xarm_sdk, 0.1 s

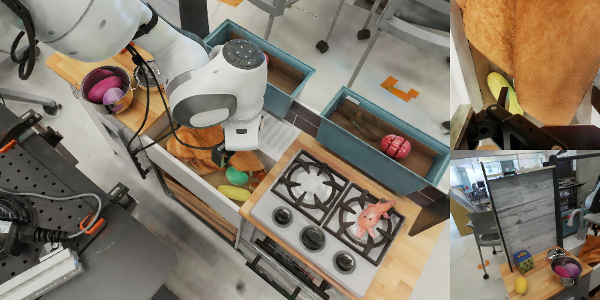R 620 -190 12, -2 -2 -100, 100 -6 -2, 88. Camera 323 -401 766, 34 29 -90, 65 -76 0
arm.set_servo_cartesian([620.3, -189.8, 12.1, -178.7, 1.5, 86.8])
arm.set_gripper_position(850)

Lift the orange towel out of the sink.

arm.set_servo_cartesian([619.9, -185.8, 6.0, -179.9, -0.3, 86.2])
